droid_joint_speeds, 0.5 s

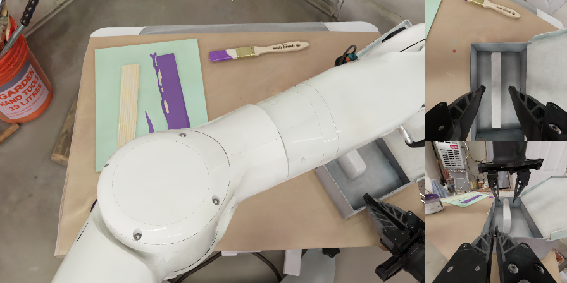R joints -140 -67 107 -123 19 2 29, 322 -211 66, 82 47 -33, 50 -87 0, 0. L joints 11 -109 5 -47 -160 -2 78, 453 -187 86, 22 0 -97, 37 -92 9, 50. Camera 173 55 719, 39 -3 -92, -7 -100 0

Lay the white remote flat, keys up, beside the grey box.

[0.00, 0.00, 0.00, 0.00, 0.00, 0.00, 0.00, 1.00, 0.04, -0.02, 0.03, 0.06, 0.02, 0.02, -0.05, 0.41]
